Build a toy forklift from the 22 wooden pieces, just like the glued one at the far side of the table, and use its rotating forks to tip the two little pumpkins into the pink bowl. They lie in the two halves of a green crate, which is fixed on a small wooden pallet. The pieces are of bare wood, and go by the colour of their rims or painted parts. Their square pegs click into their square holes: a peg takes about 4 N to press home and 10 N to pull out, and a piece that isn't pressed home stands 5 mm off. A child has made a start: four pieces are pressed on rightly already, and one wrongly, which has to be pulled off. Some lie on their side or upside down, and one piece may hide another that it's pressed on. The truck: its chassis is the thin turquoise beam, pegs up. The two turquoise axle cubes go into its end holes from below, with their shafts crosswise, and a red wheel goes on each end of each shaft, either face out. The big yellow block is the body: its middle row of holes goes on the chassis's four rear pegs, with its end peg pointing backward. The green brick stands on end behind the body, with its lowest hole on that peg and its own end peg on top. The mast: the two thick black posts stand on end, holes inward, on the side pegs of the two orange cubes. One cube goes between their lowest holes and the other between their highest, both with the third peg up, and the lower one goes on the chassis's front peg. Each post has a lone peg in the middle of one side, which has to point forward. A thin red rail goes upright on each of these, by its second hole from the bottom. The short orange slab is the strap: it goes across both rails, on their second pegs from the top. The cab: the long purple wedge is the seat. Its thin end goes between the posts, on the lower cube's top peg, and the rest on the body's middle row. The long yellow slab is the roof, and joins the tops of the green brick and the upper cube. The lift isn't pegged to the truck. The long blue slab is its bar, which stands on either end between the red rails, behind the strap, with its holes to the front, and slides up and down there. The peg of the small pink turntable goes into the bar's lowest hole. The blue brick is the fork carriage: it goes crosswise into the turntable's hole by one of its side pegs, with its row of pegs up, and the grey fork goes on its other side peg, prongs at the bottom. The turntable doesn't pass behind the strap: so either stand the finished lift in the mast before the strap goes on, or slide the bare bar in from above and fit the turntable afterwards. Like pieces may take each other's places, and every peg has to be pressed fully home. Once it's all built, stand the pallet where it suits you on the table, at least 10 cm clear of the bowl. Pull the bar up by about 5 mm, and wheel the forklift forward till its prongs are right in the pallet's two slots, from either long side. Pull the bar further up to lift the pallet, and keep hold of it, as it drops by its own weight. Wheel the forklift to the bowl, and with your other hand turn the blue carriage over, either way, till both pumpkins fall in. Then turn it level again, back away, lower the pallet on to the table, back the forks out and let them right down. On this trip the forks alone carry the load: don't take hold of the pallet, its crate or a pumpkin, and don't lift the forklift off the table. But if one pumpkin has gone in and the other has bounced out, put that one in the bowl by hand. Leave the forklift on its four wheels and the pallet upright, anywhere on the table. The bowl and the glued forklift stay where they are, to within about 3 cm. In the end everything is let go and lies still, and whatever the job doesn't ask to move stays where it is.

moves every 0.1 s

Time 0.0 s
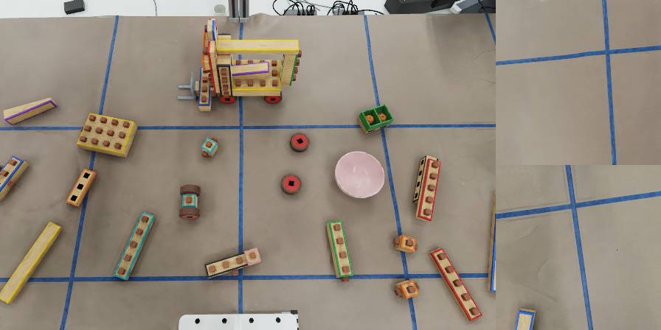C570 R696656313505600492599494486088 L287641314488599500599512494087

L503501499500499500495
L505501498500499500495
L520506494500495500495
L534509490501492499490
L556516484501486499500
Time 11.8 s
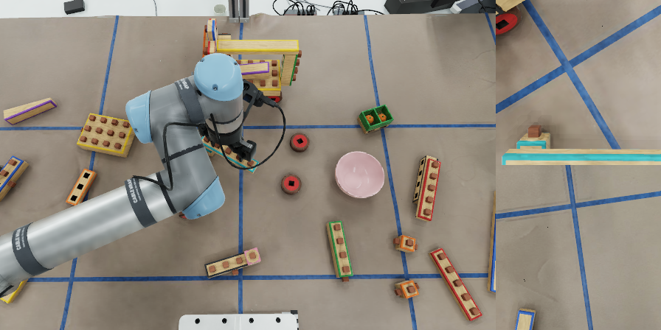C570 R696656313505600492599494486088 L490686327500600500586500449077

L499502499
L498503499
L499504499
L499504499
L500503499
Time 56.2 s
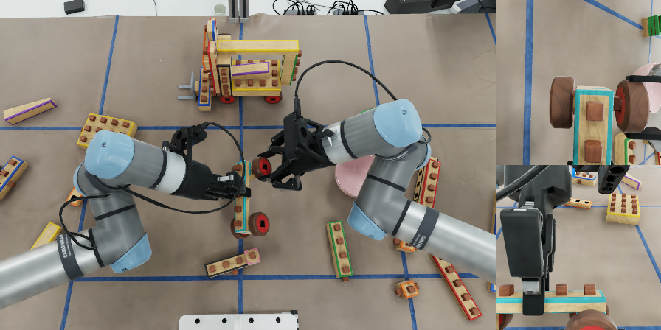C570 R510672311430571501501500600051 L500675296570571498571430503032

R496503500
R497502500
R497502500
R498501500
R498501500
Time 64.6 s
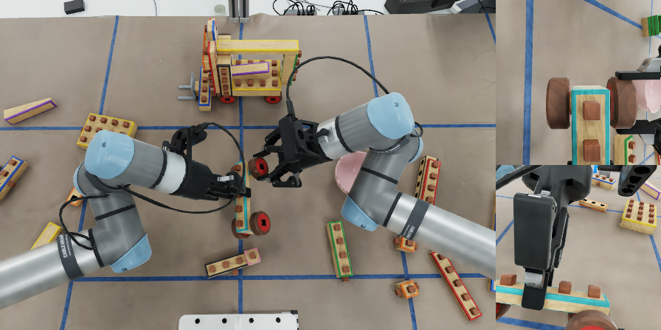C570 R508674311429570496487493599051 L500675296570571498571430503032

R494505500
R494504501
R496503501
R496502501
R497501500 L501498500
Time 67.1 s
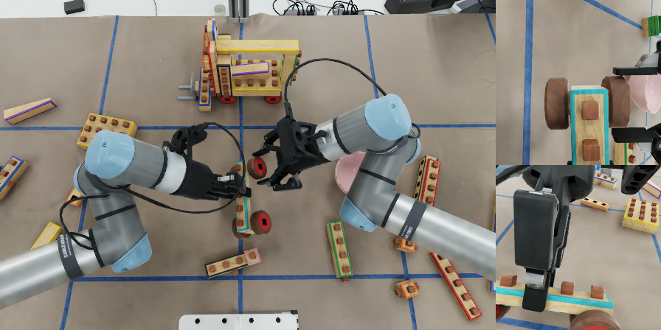C570 R508674311429570495486493599065 L501675296570571498571430503032

R534487491507485493500
R541495482511475489500
R552506469518460483500
R545508472516464485500
R552512465520455482500
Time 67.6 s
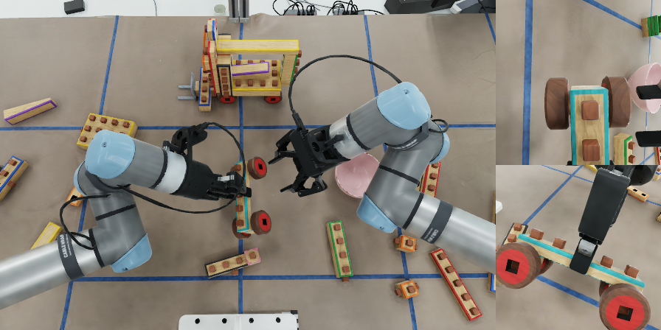C570 R519673306439578488463485592065 L501675296570571498571430503032

R541509472516464486500
R551513464520454481483
R560517456524445477483
R570521449528436473483
R579523444531429470490
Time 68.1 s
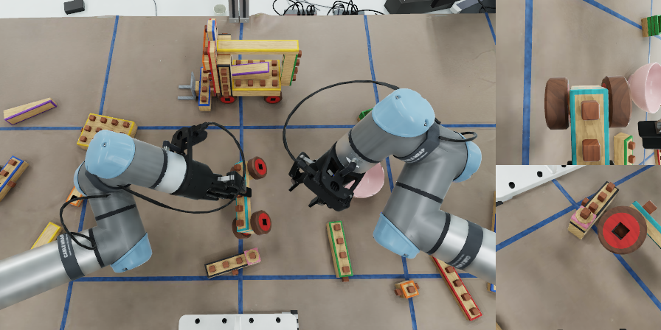C570 R535678294466593484419480555051 L501675296570571498571430503032

R576521447529432471494
R572519451526436473500
R555513463520451479500
R539508475514465485500
R524503486508479491500
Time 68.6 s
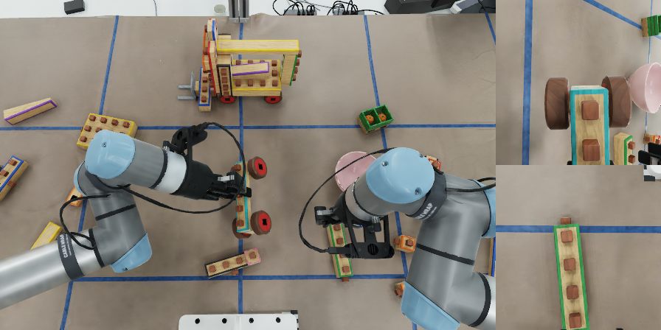C570 R553684282495600496400495499048 L501675296570571498571430503032

R513501493505488495500
R507500497502494497500
R504500499501497498500
R502499500
hold
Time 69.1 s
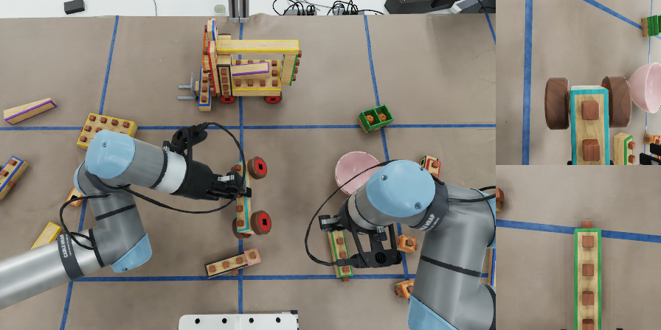C570 R556684280500600500401500489048 L501675296570571498571430503032

hold
hold
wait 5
R500507498 L498500500500499500490
R501514496500501501500 L496501501499497501490
R502527494 L487503503496489505490
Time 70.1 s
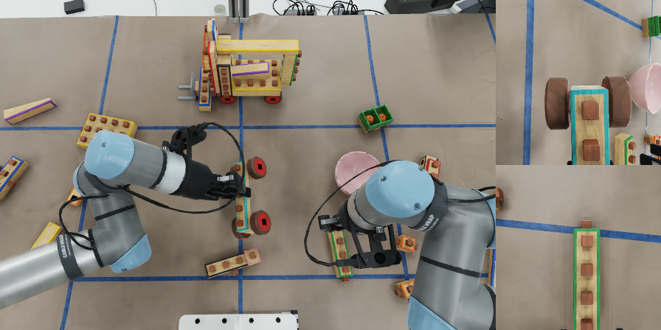C570 R556685280500600500401500489048 L500675296570572499572430504032

R503539492 L478504506492481508490
R503541493 L464507510487468514490
R503540495 L452510513483458518490
R502530497 L443512515480449522490
R502521498 L436513517478444524490
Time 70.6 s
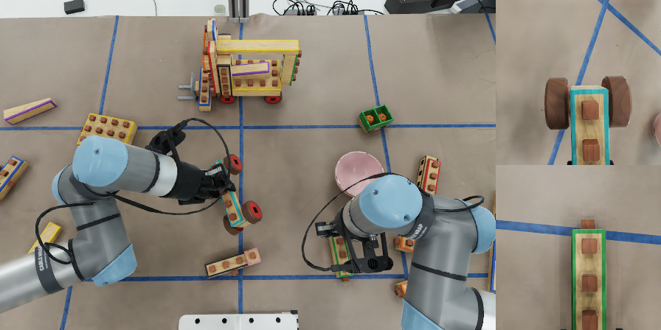C570 R556695278499600500401499489048 L489678299557582509574444538032

R502513499 L432513517477441525490
R502508499 L430513517476440526490
R501505499 L429513517476439526490
R501503500 L428512518476439527490
R501502500 L434511516478443525490
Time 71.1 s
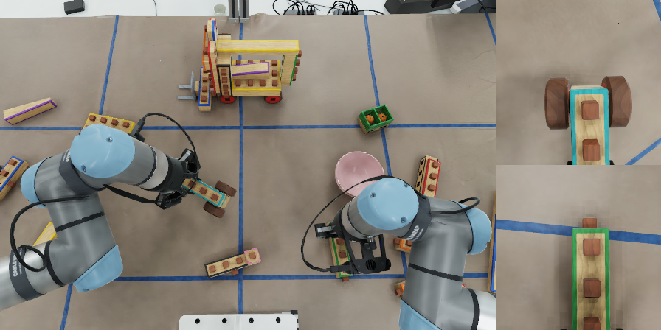C570 R557698278500600500401500490048 L471682304528595513549474583032

L441508514480448522490
L455506511484460517490
L467505508488470513490
L479508506493481508490
L488511504496489505490
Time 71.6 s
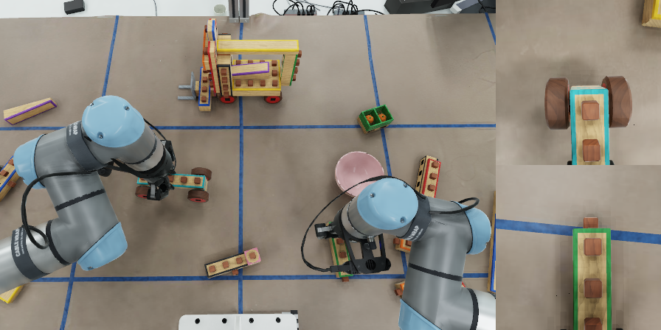C570 R557698278500600500401500490048 L455685307504600502509498600032

L494514503498494502490
L497516502499497501490
L499514501
L501511501
L501509500
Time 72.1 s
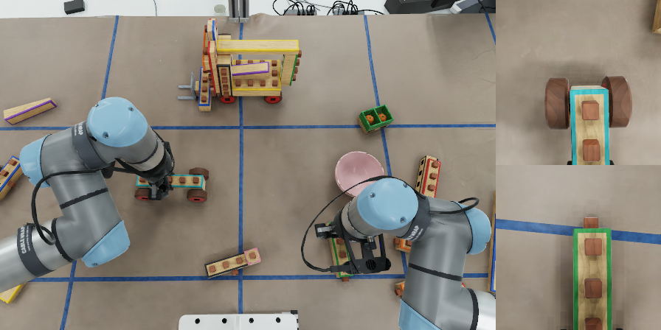C570 R557698278500600500401500489048 L454689307503600501505499600032

L501507500
L501506500
L501505500
L501504500
L501503500
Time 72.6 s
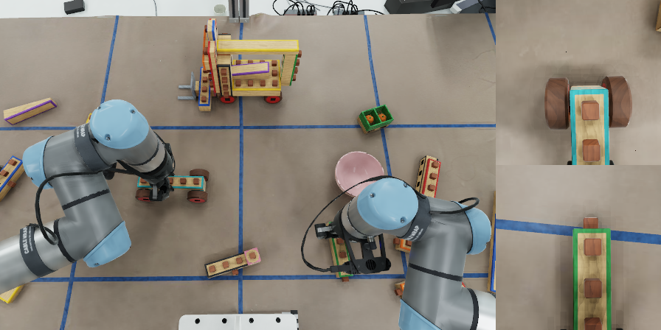C570 R557698278500600500401500489048 L454690307503600501505499600032

L501502501
hold
hold
hold
hold
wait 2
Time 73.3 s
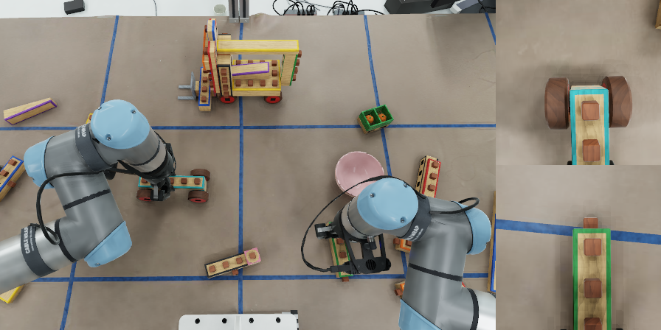C570 R557698278500600500401500489048 L455690307503600501505499600032

R500500500500501500460 L499500500500500501514
R500500500500501500460 L500500500500500501514
R500500500500501500460 L500500500500500501514
L500500500500500500514
R500500500500500500464 L500496500500500500513
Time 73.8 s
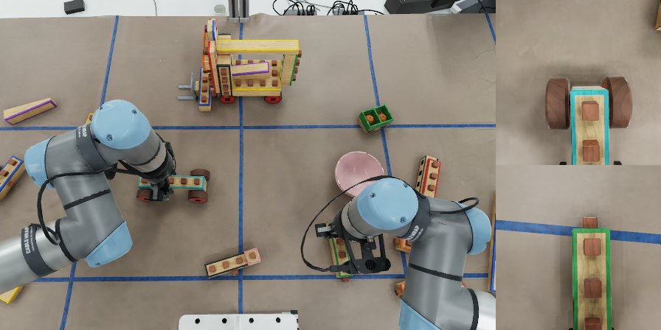C570 R557698278500600500400500490032 L454690307503600501505499600046

R500500500500500500468 L501493500
R500500500500500500469 L499478501
R500500500500500500468 L498465501500502500500
L489462508500511500500
L481464514500520500500
